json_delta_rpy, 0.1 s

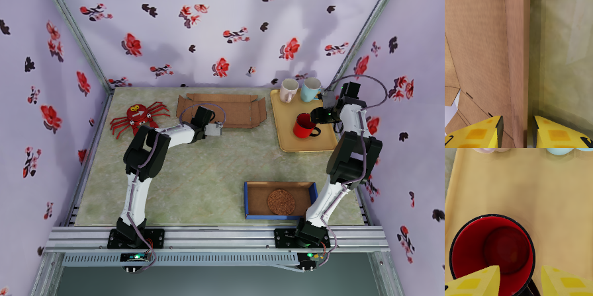R 470 -416 127, 53 16 -84, 18 -98 -7, 31. L 498 89 22, 69 1 -72, -72 4 -69, 22. Camera -174 2 949, 51 -1 -86, -1 -100 1

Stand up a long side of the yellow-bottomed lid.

{"right": {"grip": 0.35}, "left": {"position": {"x": -0.7, "y": 0.1, "z": -0.2}, "rotation": {"roll": 0.2, "pitch": 0.0, "yaw": 0.2}, "grip": 0.05}}
